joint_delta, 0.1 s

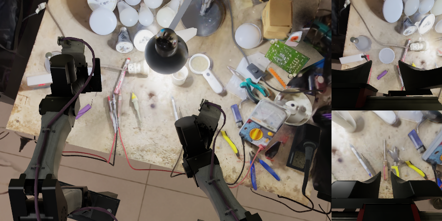R joints 37 94 47 -10 25 33, 314 -55 40, 65 -2 -76, -4 -100 0, 30. L joints 16 84 53 -14 1 1, 366 335 119, 68 19 -71, 26 -96 0, 86. Camera 122 0 1154, 20 6 -98, 29 -96 0

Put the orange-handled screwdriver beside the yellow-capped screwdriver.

R501530489533486484499 L500500500500500500501
